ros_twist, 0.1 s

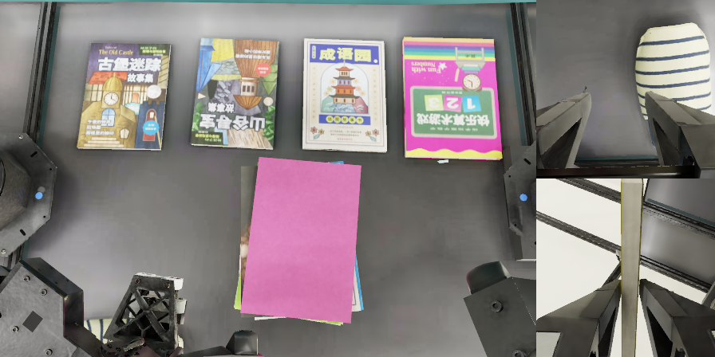R -211 -264 406, -39 -23 -89, 89 14 -43, 12. L -208 130 215, 12 -2 -99, -98 13 -12, 37. Camera -169 0 809, 25 2 -97, 2 -100 -2

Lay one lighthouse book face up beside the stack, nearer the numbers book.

right_twist: {linear: {x: -0.051, y: -0.060, z: -0.037}, angular: {x: 0.14, y: -0.52, z: 0.09}}
right_gripper: {position: 0.000}
left_twist: {linear: {x: 0.001, y: 0.004, z: -0.001}, angular: {x: 0.00, y: 0.00, z: 0.00}}
left_gripper: {position: 0.036}
